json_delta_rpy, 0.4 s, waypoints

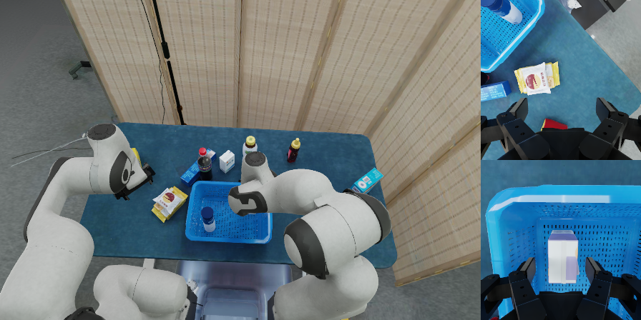R 400 -55 109, 1 0 -100, -100 -2 -1, 62. L 320 346 314, 0 -1 -100, -71 70 0, 85. Camera -109 -13 1206, 54 1 -84, 5 -100 2

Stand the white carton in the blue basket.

{"right": {"position": {"x": 54.5, "y": 30.5, "z": 57.6}, "rotation": {"roll": 0.0, "pitch": 0.8, "yaw": 12.4}, "grip": 0.85}}
